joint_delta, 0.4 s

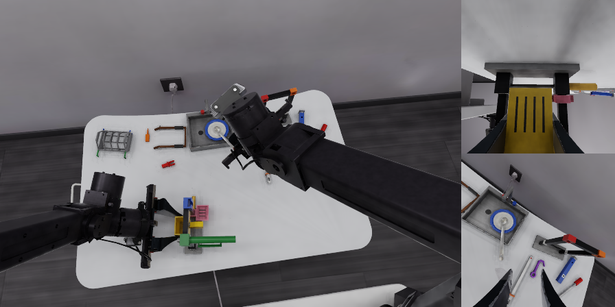R joints 36 104 71 -18 23 -10, 417 -88 175, 65 3 -76, 47 -80 37, 30. L joints -17 108 40 -7 48 -106, 241 93 65, -9 -76 -64, 99 -11 0, 40. Camera 135 -7 743, 37 -5 -93, -13 -99 0

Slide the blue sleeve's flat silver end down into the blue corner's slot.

R366549358725466694501 L500500500500500500460
